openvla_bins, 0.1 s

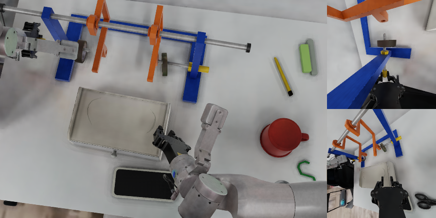R 6 59 989, -25 -44 86, 83 36 42, 26. L -336 -182 1120, 7 -15 99, -15 98 16, 17. Camera 1100, 0 -26 -97

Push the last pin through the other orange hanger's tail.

125 130 130 131 135 121 89 128 128 128 128 128 128 0
